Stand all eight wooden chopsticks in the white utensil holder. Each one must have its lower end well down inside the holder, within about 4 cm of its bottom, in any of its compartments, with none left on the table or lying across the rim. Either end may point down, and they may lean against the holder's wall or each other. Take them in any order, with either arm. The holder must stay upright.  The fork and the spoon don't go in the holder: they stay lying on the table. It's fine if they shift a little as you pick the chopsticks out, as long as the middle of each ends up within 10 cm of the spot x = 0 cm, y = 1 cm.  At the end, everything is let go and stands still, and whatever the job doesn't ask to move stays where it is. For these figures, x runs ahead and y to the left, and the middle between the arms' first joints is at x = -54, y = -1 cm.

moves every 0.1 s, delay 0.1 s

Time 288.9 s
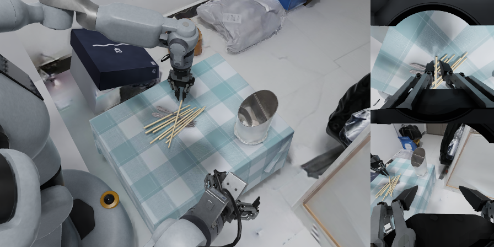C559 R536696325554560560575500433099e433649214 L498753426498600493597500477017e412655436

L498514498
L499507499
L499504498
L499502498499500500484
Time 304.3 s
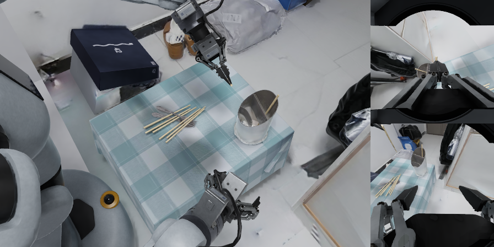C559 R536696325554560560575500433099e433649214 L539678391560554441420539454003e406633451

L559466511474477497498
L559468509473477497498
L550478508476479497498
L541484507479481498498e514530475
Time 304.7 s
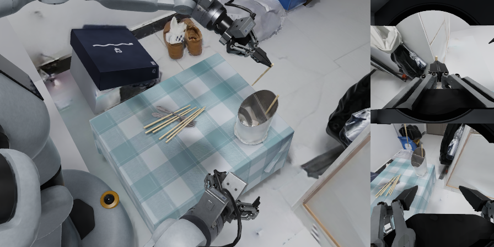C559 R536696325554560560575500433099e433649214 L563664393580529448442518420003e413642444

L530491506483485499498e510525479
L523493503486488498498
L515497503491492499498
L508499500494496500498
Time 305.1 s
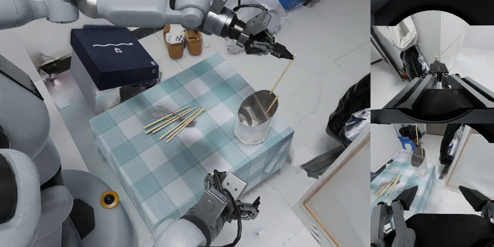C559 R536696325554560560575500433099e433649214 L573661395589518458457502410004e416650437

L504499501497498500498
hold
hold
hold
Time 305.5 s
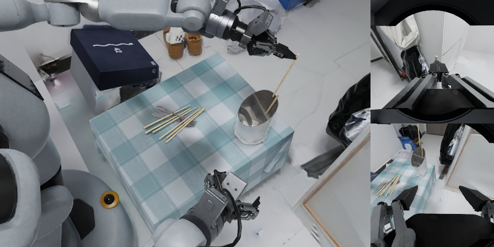C559 R536696325554560560575500433099e433649214 L574661395590517459459499409004e417651435

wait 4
L499506500
L498512501
L497525501
L496534501
